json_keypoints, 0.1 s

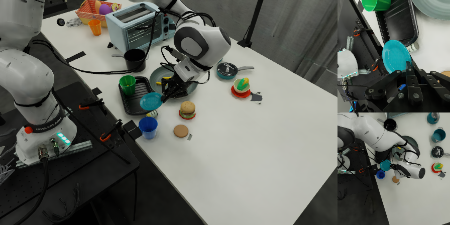R 404 -167 134, -47 34 -82, 64 -51 -58, 5. Camera 44 -638 791, 39 48 -78, 78 -63 0
{"arm": {"points": [460.5, -207.5, 232.4, 396.2, -160.6, 141.7, 412.3, -173.4, 127.1]}}

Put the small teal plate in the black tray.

{"arm": {"points": [436.1, -177.9, 221.7, 386.9, -123.9, 126.0, 397.5, -136.9, 115.3]}}
